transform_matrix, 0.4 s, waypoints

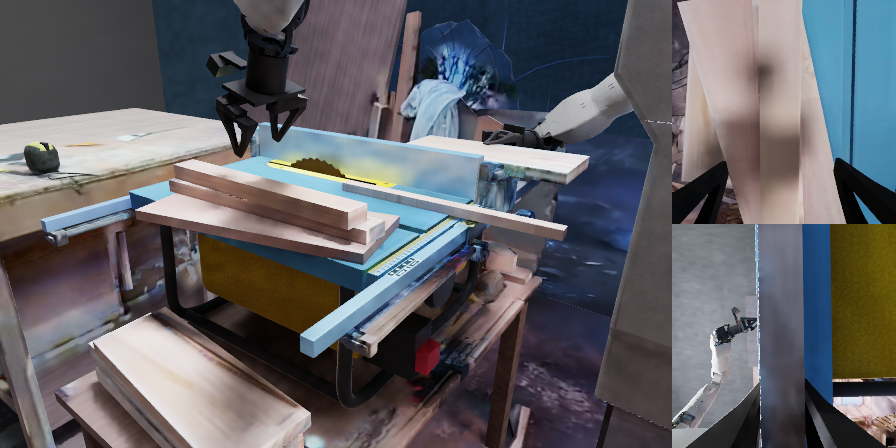R 493 -377 335, 34 94 -2, -2 -2 -100, 29. L 561 300 455, 34 -8 -94, 5 -99 10, 80. Camera -21 783 617, 61 -70 -37, -75 -66 0
right matrix: 0.939 -0.015 0.343 0.493 -0.344 -0.017 0.939 -0.377 -0.008 -1.000 -0.022 0.335; gripper: 0.029
left matrix: 0.940 0.048 0.339 0.561 0.079 -0.994 -0.079 0.300 0.333 0.101 -0.938 0.455; gripper: 0.080

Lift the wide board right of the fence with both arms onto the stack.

right matrix: 0.867 -0.017 0.499 0.339 -0.499 -0.031 0.866 -0.401 0.001 -0.999 -0.035 0.338; gripper: 0.060
left matrix: 0.940 0.047 0.338 0.561 0.078 -0.994 -0.079 0.300 0.332 0.101 -0.938 0.455; gripper: 0.081
